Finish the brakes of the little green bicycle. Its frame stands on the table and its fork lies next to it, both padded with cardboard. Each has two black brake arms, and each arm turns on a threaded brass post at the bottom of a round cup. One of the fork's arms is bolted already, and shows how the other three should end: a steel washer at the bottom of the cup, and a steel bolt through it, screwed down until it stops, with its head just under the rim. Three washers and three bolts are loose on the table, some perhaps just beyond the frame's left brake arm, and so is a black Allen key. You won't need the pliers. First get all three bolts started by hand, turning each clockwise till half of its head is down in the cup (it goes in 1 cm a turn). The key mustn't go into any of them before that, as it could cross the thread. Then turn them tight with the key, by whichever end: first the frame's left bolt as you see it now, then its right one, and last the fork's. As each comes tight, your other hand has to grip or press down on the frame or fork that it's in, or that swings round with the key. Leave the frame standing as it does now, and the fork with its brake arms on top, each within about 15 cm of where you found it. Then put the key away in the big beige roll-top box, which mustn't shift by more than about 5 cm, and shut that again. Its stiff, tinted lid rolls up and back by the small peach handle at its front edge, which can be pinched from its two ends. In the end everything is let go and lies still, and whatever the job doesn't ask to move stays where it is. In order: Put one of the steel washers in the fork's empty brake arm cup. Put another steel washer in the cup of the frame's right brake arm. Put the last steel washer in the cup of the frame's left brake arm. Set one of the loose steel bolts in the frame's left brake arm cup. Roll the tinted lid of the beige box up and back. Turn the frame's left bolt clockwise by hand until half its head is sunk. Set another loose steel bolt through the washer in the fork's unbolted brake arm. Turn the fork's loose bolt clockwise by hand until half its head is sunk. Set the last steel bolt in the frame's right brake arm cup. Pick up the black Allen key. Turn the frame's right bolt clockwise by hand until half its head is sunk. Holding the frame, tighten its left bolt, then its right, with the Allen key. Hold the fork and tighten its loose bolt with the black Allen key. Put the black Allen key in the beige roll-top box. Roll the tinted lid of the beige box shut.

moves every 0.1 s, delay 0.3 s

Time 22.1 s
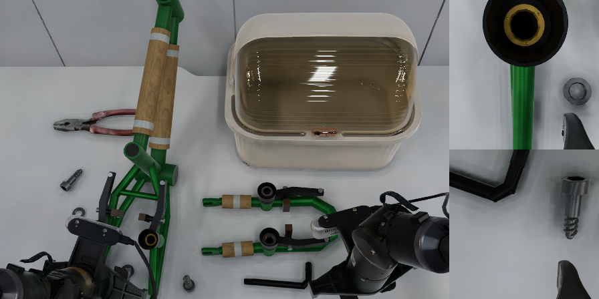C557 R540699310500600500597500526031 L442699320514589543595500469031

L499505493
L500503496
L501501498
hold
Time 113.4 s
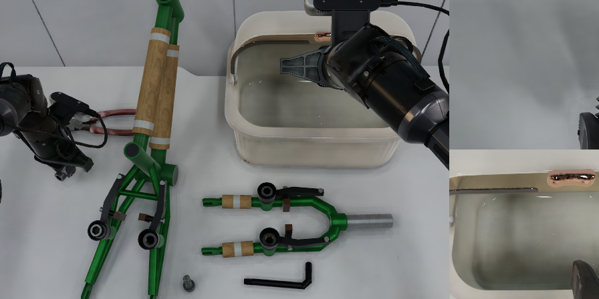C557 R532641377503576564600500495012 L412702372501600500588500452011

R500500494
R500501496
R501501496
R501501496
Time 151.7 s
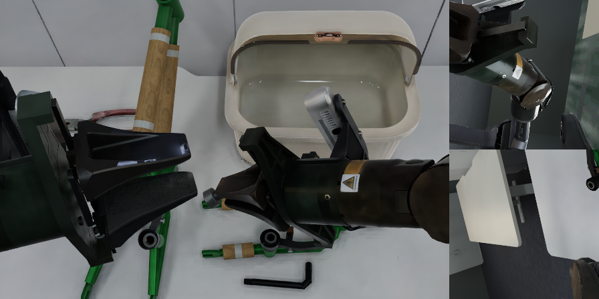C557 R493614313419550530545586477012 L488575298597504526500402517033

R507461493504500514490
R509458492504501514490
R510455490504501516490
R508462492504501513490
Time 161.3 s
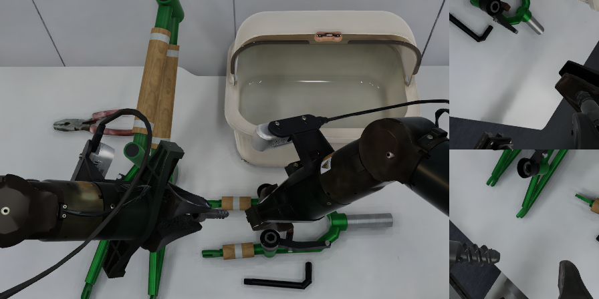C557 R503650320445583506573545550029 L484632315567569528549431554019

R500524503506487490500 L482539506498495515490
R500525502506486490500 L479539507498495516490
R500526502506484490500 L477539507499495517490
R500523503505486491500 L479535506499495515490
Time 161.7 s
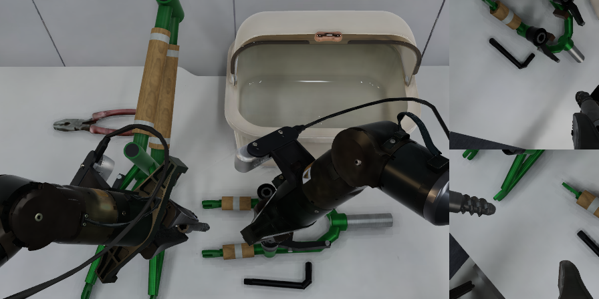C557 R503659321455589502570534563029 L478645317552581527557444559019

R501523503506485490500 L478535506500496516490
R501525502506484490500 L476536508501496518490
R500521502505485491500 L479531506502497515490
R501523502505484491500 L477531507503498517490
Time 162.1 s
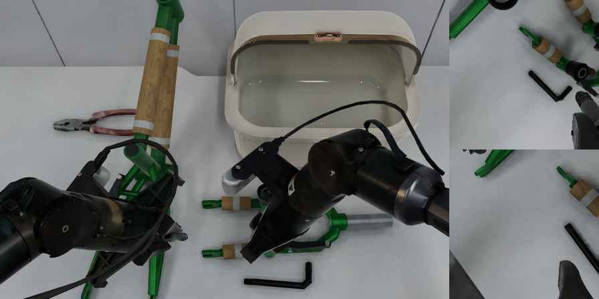C557 R503667320464593500563525574029 L471656318535590528563456563019

R501525502505483490500 L474532508504499519490
R501520501504486492500 L479526507503500515490
R502522501504484491500 L488516504502500509490
R502524501505482490500 L496508501501501503490
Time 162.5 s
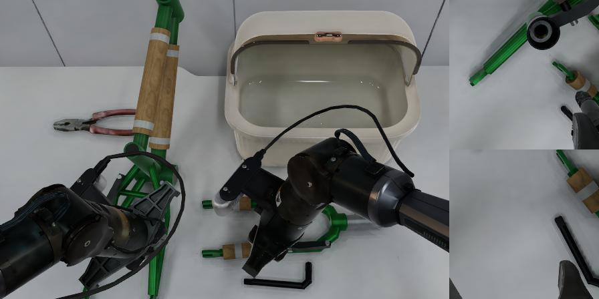C557 R504676320475597498550514585029 L462666321514594531569469565019

R501518502504485492500 L499505500
R501518502504485493500 L500505499
R501517502503486493500 L500505499
R501517501503486493500 L499505499
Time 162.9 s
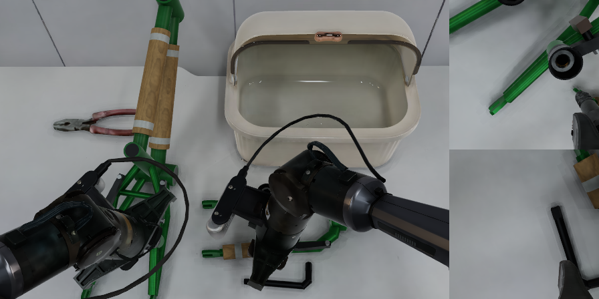C557 R504683320484599498538508592029 L459669322507594533571472565019

R501512501502490495500 L499504499
R501510502502491496495 L499503499
R500508502502491496495
R500509502502491496500
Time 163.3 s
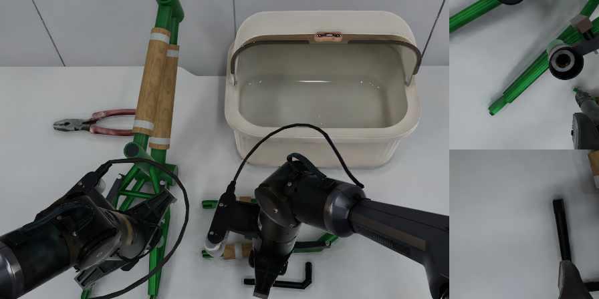C557 R505689319492600498526504597029 L459670322507594533571472564019

R500509501502491496500
R500509501502491496500
R500509501502492496500
R500506502502493497500
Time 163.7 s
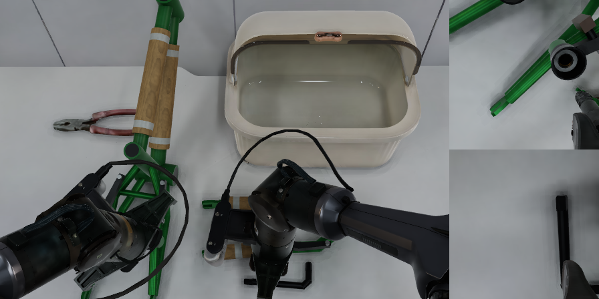C557 R505692319496600498518502598025 L459670322507594533572473564019

R500503502502496498500
R499501502501497499500
R499501502
hold
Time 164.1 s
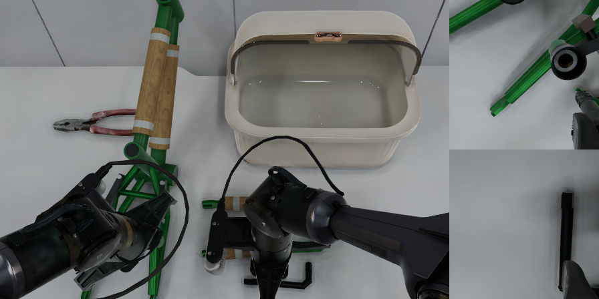C557 R506695319500600499512501599025 L459670322507594533572473564020

hold
hold
hold
hold
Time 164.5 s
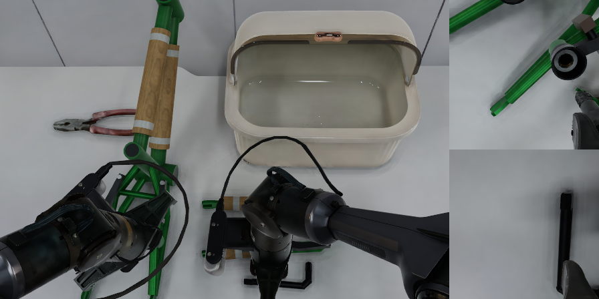C557 R506695319500600499510501599025 L459670322507594533572473564020

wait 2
R499513498 L497506505
R498524497 L495511508
R499524496 L495511508
R500524495 L495511508
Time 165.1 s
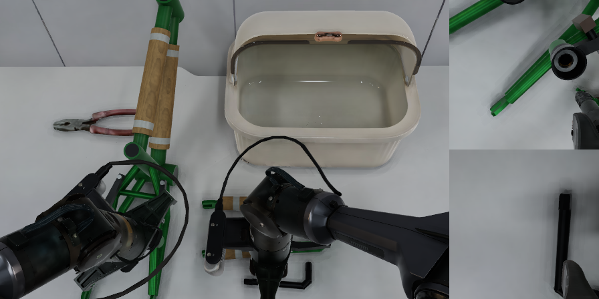C557 R505695320500600500509500600025 L459671322507594533572473564020

R501521496 L495510508
R500520497 L495510507501500501490
R501517497 L495508506
R501514497 L497505504
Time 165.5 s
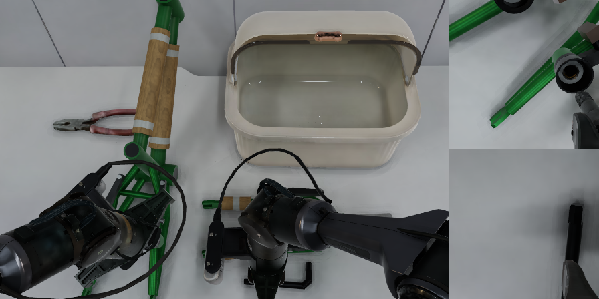C557 R505702319500600500508500600025 L458674325507594533572473564020

R502512498 L498502503
R502512498
R502509498
R503508498
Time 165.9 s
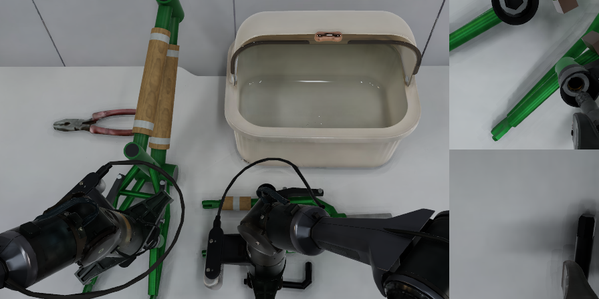C557 R504708319500600500508500600025 L457677326506594533572473563020

R503507498
R503507498
R503507498
R503505498
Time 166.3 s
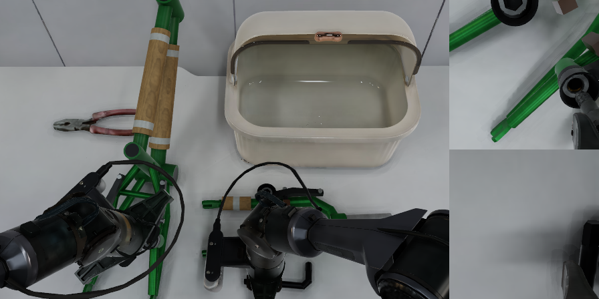C557 R504710319500600500507500600025 L457677326506594533572473564020

R503503498
R503502498500502500476
R503502498500502500476
R503502498500502500490
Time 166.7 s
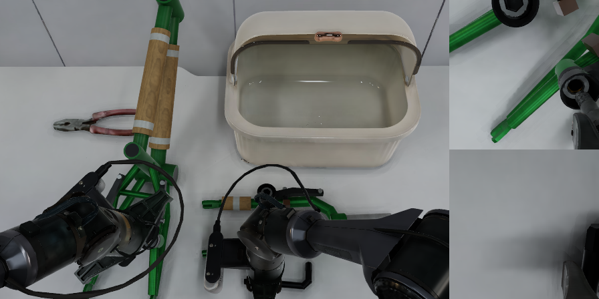C557 R504711319500600500507500600025 L456677326506594533572473564020

R503501498500501499491
R502501498500501499491
R502501498
R502501498
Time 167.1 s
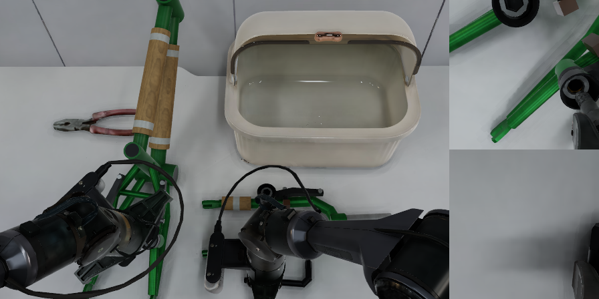C557 R504711319500600501509499600010 L456677326506594533572473564020

R502501498
R502501498
R502501499
hold
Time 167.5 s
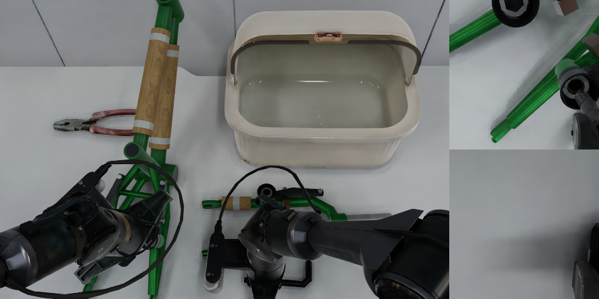C557 R504711319500600501509499600010 L456677327506594533572473564020

hold
L499502501
L498503503
L499506503
L500507503
L501507503
L501507503
L501507503
L500507503
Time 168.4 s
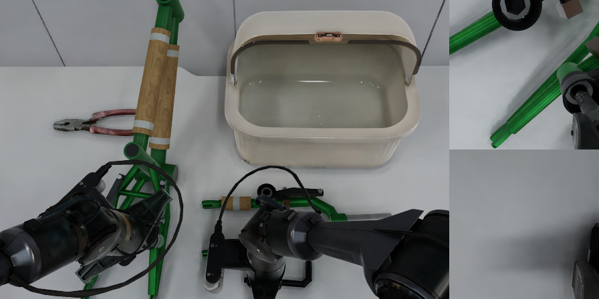C557 R504711319500600501509499600010 L456679327506594533572473564020

L500507503
L500507503
L501507503
L500508503
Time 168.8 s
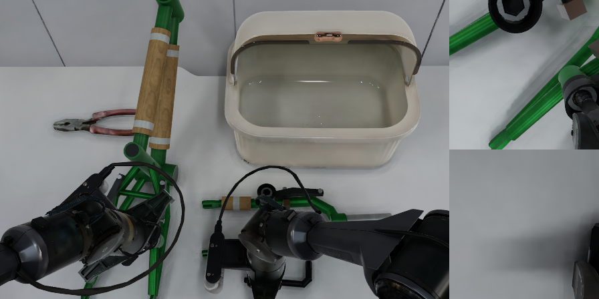C557 R504711319500600501509499600010 L456681328506594533572473564020

L500508503
L500506503
L500504502
hold
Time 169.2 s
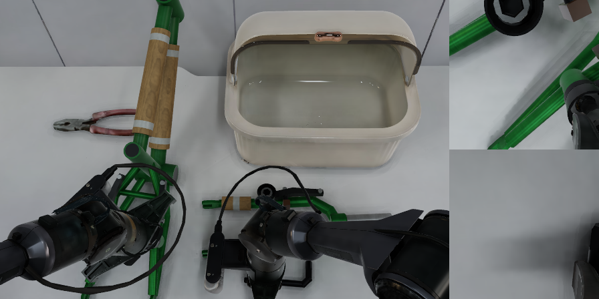C557 R504711319500600501509499600010 L457684329506594533572473564020

L500500500500500500515
L500500500500500500515
L500500500500500500512
hold
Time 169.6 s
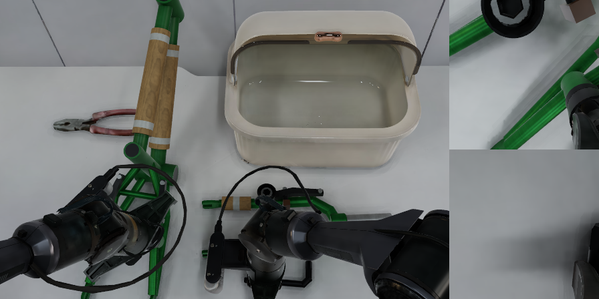C557 R504711319500600501509499600010 L457685330506594533572473564020

hold
hold
hold
hold
